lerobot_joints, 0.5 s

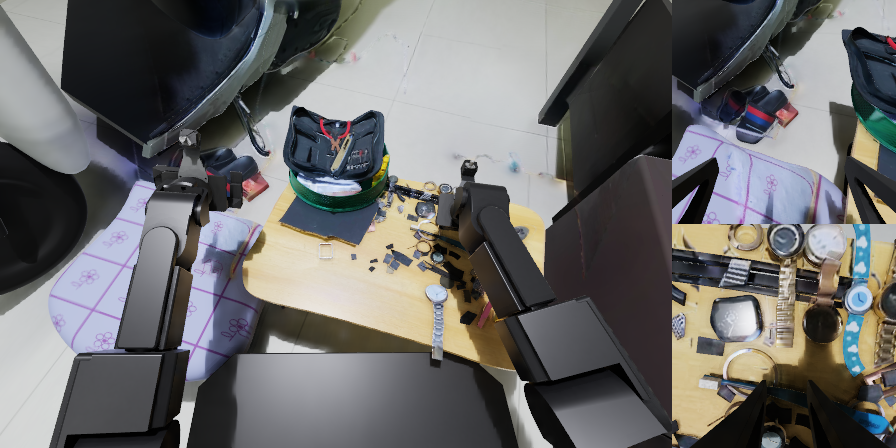R joints -13 11 16 -81 -12 -25 73, 559 -231 53, 33 -8 -94, -19 -98 2, 30. L joints 6 -11 0 95 2 0 -44, 601 277 163, 84 10 -54, 1 -99 -16, 99. Torso joints 249. Base. Camera 218 27 626, 51 0 -86, -1 -100 0
{"right_j1.pos": -13.4, "right_j2.pos": 10.8, "right_j3.pos": 15.7, "right_j4.pos": -81.3, "right_j5.pos": -12.1, "right_j6.pos": -24.6, "right_j7.pos": 72.6, "right_grip.pos": 30, "left_j1.pos": 5.6, "left_j2.pos": -10.7, "left_j3.pos": -0.1, "left_j4.pos": 95.3, "left_j5.pos": 1.6, "left_j6.pos": 0.1, "left_j7.pos": -44.2, "left_grip.pos": 99, "t1.pos": 249.4, "forward.pos": 0.0, "left.pos": 0.0, "turn_left.pos": 0.0}

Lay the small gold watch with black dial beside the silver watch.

{"right_j1.pos": -22.8, "right_j2.pos": 9.9, "right_j3.pos": 14.8, "right_j4.pos": -68.8, "right_j5.pos": -14.0, "right_j6.pos": -22.3, "right_j7.pos": 69.5, "right_grip.pos": 30, "left_j1.pos": 5.6, "left_j2.pos": -10.7, "left_j3.pos": -0.1, "left_j4.pos": 95.3, "left_j5.pos": 1.6, "left_j6.pos": 0.1, "left_j7.pos": -44.2, "left_grip.pos": 99, "t1.pos": 249.4, "forward.pos": 0.0, "left.pos": 0.0, "turn_left.pos": 0.0}
